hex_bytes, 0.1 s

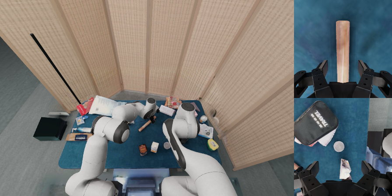R 225 850 364, 1 100 -2, 1 -2 -100, 85. L 52 1123 617, 0 100 -1, 69 0 -72, 59. Camera 1160, 2 78 63, 100 -2 0

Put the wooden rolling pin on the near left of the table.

8008008008008008000048068038108008008004E5
